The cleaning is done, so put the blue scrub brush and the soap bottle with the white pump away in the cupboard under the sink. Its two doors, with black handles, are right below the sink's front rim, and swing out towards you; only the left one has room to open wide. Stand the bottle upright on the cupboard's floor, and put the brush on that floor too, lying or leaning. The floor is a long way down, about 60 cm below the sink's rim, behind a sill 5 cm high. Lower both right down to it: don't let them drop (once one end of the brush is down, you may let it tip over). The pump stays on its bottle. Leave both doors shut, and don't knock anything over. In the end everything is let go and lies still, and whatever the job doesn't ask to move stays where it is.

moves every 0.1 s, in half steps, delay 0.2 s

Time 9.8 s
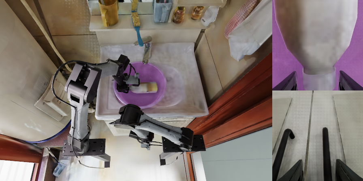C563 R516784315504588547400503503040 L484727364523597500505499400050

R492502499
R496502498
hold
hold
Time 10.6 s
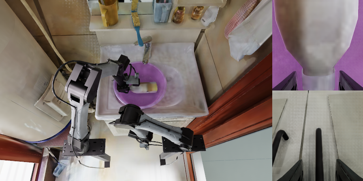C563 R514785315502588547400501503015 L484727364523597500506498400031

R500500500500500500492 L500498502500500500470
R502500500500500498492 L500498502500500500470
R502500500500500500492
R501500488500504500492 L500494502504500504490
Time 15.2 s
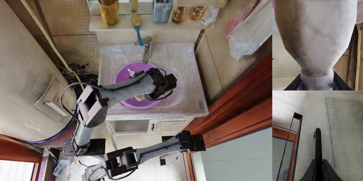C563 R470785258540588525447501585009 L493669353451549572419505441031

L476410500525512518490
L476412498525512516490
L476412496523512516490
L476410496523512514490
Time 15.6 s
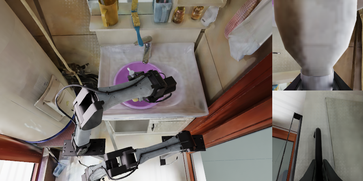C563 R470785258540588525447501585009 L492666351451545575416499446031

L476410498525512514490
R504502500 L474412498525512514490
R504502500 L476416500523512514490
R506502500 L478420502523510510490
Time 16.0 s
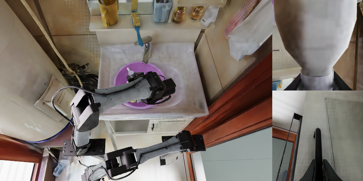C563 R470785258540588524446501584009 L491663349453543577414495450031

R504502500 L482424505523506508490
R506502500 L481428507524506506490
R506502500 L485430509526504504490
R506502502 L485430509526504504490
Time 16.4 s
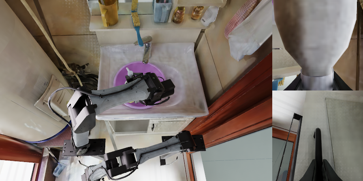C563 R470785258540588524446501584009 L490662349453542578413492452031

R506502502 L485430509526504504490
R506502502 L487434509524504502490
R506502500 L489448507520504504490
R506502500 L493466507514502505490
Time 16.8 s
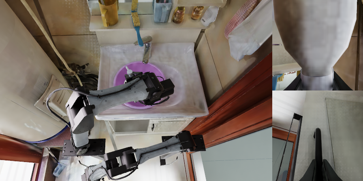C563 R470785258540588524446501584009 L489657349454539580412495453031

R506502500 L498484506509500507490
R506502500 L502494504506500504490
R506502502 L504498504
R506502502 L506502504
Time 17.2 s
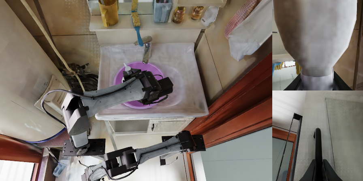C563 R470785258540588524446501584009 L488653349455534582412495453031

R506502502 L504504502
R506502500 L504504502
R506502500 L504504502
R506502500 L504504502
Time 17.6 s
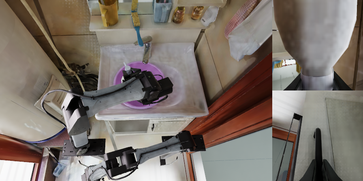C563 R470785258540588524446501584009 L488653350454533583412495453031

R506502500 L504504502
R506502502 L504504502
R504502502
R506502500
R506502500
R506502500
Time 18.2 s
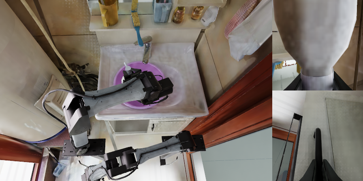C563 R470785258540588524446501584009 L488653350454533583412494453031

R506502502
R506502502
R506502500
R506502500500500498524
R506502500500500498524
R512498505502502496517
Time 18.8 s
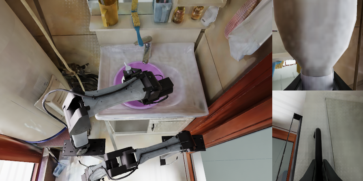C563 R469785257539589524446501584012 L488653350454533583412494453031

R521496508507506493500
R521496508507508493500
R519498508504506494500
R500474498504506496500 L498502500
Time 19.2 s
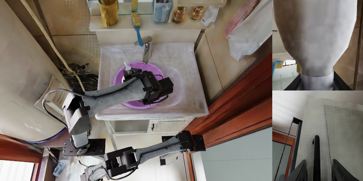C563 R468786257537590523444502583031 L488653350454533583412495453031

R491448489504504496500
R467432481499508512500 L494500502
R444426473492512529500 L490500503498496502490
R446400472489516539500 L485502507
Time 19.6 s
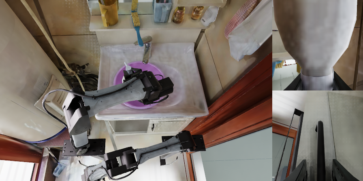C563 R471783258543587525446502584031 L489653350455533583412496453031

R446376472486518547500 L483500509500494500490
R456388476489516537500 L481502511500494502490
R477394482491516531500 L479500510500494502490
R495402488494516528500 L479500510498494502490
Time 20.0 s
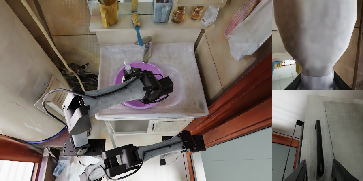C563 R467770255528594518452497588031 L488653351454533582412496452031

R511396491494518526500 L477500512498492502490
R493412485494514524500 L479500508498494502490
R499412484494514524500 L481500511500494502490
R517416487494516522500 L479500510500494502490
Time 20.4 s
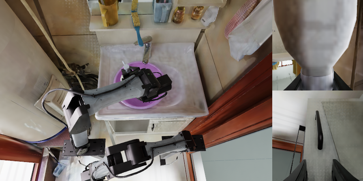C563 R470759256520597514460495591031 L486653352451533581414496450031

R537410491496518520500 L475500514500492502490
R515426487496516520500 L477500510500494502490
R523434490497518518500 L477500510500494502490
R539442495497520514500 L477500510498492502490
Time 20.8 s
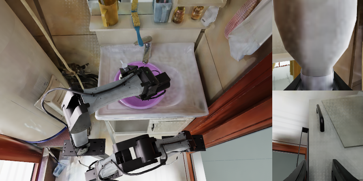C563 R476749255514598513466493594031 L484653353449533580415496447031

R558436499497522512500 L471500512498492502490
R531444492497518514500 L477500510500494502490
R528446498497520512500 L477500510498494502490
R538448507499524510500 L475500510498492502490
